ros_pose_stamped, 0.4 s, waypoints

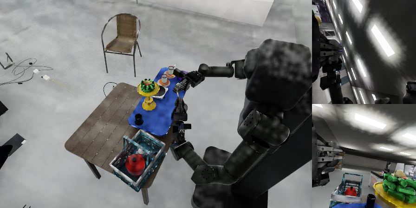R 439 -46 392, 33 93 17, 18 11 -98, 14. L 393 28 392, 27 -75 61, -85 -48 -22, 5. Camera 228 750 1192, 26 -60 -75, -92 -39 0
right_pose: {position: {x: 0.4387, y: -0.0456, z: 0.3915}, orientation: {x: -0.642, y: 0.067, z: -0.182, w: 0.742}}
right_gripper: {position: 0.0139}
left_pose: {position: {x: 0.3925, y: 0.0278, z: 0.3918}, orientation: {x: 0.325, y: -0.303, z: 0.797, w: 0.408}}
left_gripper: {position: 0.0049}

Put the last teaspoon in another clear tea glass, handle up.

right_pose: {position: {x: 0.4386, y: -0.0465, z: 0.3917}, orientation: {x: -0.644, y: 0.068, z: -0.182, w: 0.740}}
right_gripper: {position: 0.0000}
left_pose: {position: {x: 0.3924, y: 0.0278, z: 0.3915}, orientation: {x: 0.325, y: -0.303, z: 0.797, w: 0.409}}
left_gripper: {position: 0.0333}
